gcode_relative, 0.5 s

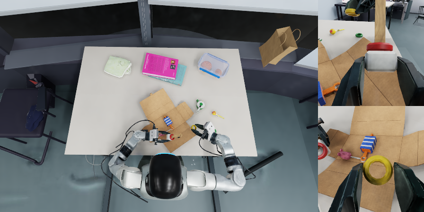R 262 -181 131, 50 77 -39, 75 -61 -25, 32. L 210 -32 98, -2 -100 -5, -100 2 3, 34. Camera 57 32 1079, 33 -1 -94, 2 -100 1

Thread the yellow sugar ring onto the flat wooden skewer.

T1 G91 G1 X-27.1 Y33.1 Z25.1 A6.0 B-2.7 C6.1 S21.8
T2 G91 G1 X0.0 Y0.0 Z0.0 A0.0 B0.0 C0.0 S19.6
